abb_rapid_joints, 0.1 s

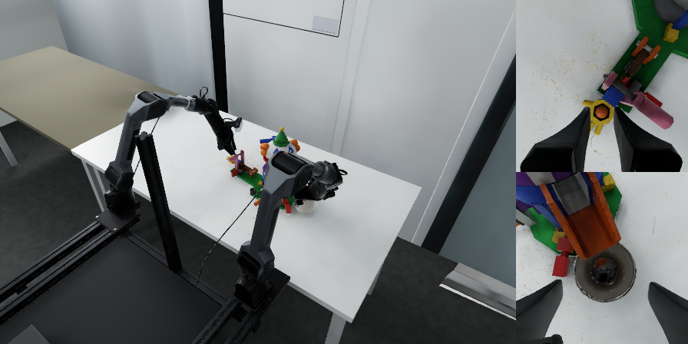R joints -8 109 -64 39 45 -90, 389 -255 79, 26 38 -88, 82 -58 -1, 94. L joints -8 119 -87 -29 49 71, 449 156 86, 19 -37 -91, -87 -50 2, 25. Camera -458 -636 948, 63 45 -63, 59 -81 1
T_ROB_R: MoveAbsJ [-7.5,109.0,-63.7,39.4,45.3,-90.4], vmax, fine, tool0;
T_ROB_R: g_MoveTo 93.8;
T_ROB_L: MoveAbsJ [-7.7,118.9,-87.4,-29.3,48.9,70.9], vmax, fine, tool0;
T_ROB_L: g_MoveTo 25.3;

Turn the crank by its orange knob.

T_ROB_R: g_MoveTo 94.4;
T_ROB_L: MoveAbsJ [-7.6,118.4,-87.6,-29.3,49.6,70.9], vmax, fine, tool0;
